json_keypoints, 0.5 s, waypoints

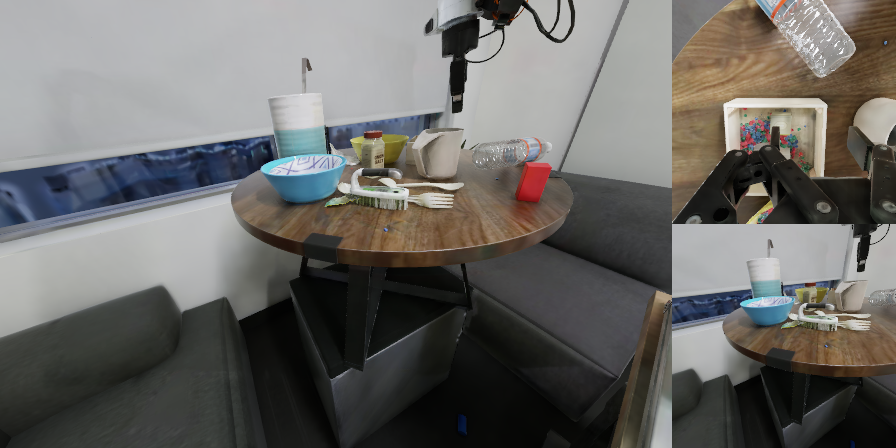R 526 -113 138, -11 -9 -99, -48 88 -2, 64. Camera 184 489 168, 74 -47 -47, -57 -82 -7
{"arm": {"points": [539.3, -102.3, 256.5, 546.4, -149.3, 138.7, 506.5, -75.7, 136.6]}}

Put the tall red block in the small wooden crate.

{"arm": {"points": [338.5, 1.0, 231.2, 354.5, -38.1, 111.3, 319.3, 38.1, 111.1]}}
